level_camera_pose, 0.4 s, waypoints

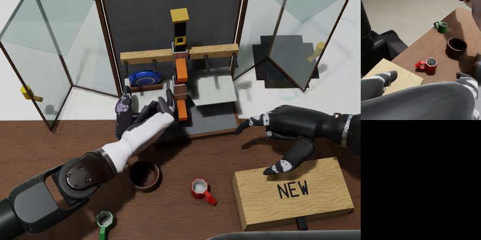R 135 736 316, -72 48 -50, -60 -8 79, 79, tips -26 74 166, -26 170 168, -36 102 114, -47 103 106, -63 105 95. L -65 710 432, -16 -5 99, 93 33 16, 69, tips 14 93 156, 12 178 152, 27 113 100, 43 111 100, 65 111 101. Camera 858, 0 89 46, 100 0 0
R534684329428548450440492579079t500500500i500500500m500500500r500500500l500500500 L484678358484495599593533516069t500500500i500500500m500500500r500500500l500500500

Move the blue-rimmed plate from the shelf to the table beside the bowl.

R534684329428549450440493580085t500501500 L483677358483495598593533518073t500501500i500499500
